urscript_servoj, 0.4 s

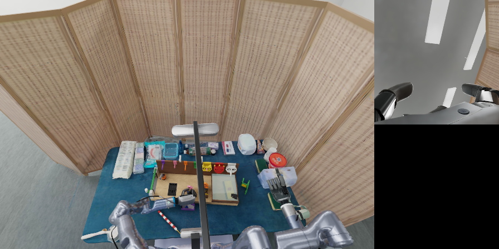R joints 7 -47 -3 -106 -87 86 150, 320 -452 397, 54 2 84, 82 -23 -52, 68, tips -16 86 133, -23 146 135, -28 81 85, -45 82 78, -63 85 73. L joints -50 -99 -8 -58 133 57 71, 396 -1 93, 85 -25 -46, -32 -94 -9, 12, tips -6 95 114, 14 113 143, 16 84 79, 34 90 74, 51 88 66. Camera -105 22 1252, 69 -2 -73, -5 -100 -2
servoj([0.1144, -0.8116, -0.0552, -1.8559, -1.5257, 1.4936, 2.6255]) # right
rq_move(89) # right
set_thumb([-0.016, 0.086, 0.133]) # right
set_index([-0.023, 0.146, 0.135]) # right
set_middle([-0.028, 0.081, 0.085]) # right
set_ring([-0.045, 0.082, 0.078]) # right
set_little([-0.063, 0.085, 0.073]) # right
servoj([-0.8761, -1.7332, -0.1342, -1.0138, 2.3282, 0.9999, 1.2376]) # left
rq_move(225) # left
set_thumb([-0.006, 0.095, 0.114]) # left
set_index([0.014, 0.113, 0.143]) # left
set_middle([0.016, 0.084, 0.079]) # left
set_ring([0.034, 0.090, 0.074]) # left
set_little([0.051, 0.088, 0.066]) # left

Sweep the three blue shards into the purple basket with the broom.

rq_move(78) # right
set_thumb([-0.015, 0.086, 0.132]) # right
set_index([-0.023, 0.145, 0.135]) # right
servoj([-0.8595, -1.5844, -0.1474, -1.3386, 2.2296, 0.7787, 1.2398]) # left
rq_move(255) # left
